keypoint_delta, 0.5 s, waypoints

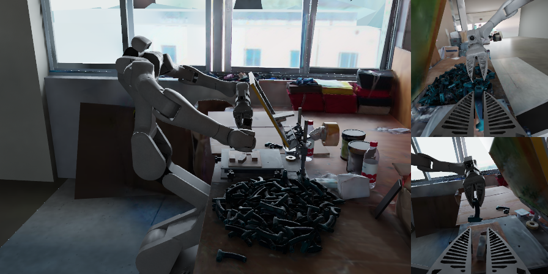R 177 643 1719, 8 35 93, 98 13 -13, 31. L 185 623 1841, -7 34 -94, -99 10 11, 17. Base. Camera 809, 0 34 94, 100 0 0

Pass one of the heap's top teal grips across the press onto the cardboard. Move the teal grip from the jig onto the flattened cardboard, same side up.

R550452476485609423494603422 L506496600523602573492609578 B500500500
